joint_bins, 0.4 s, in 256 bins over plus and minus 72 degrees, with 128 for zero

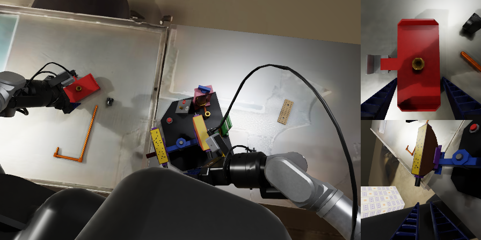R joints -42 -57 66 -109 74 -44 79, 189 -7 168, -22 77 -60, 58 -39 -72, 22. L joints -32 64 -86 -42 2 -28 27, 322 506 -7, 42 -19 -89, -58 -81 -10, 85. Camera 140 -1 973, 23 9 -97, 35 -94 0

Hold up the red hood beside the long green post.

128 128 128 128 128 128 128 53 128 128 128 128 128 128 128 201
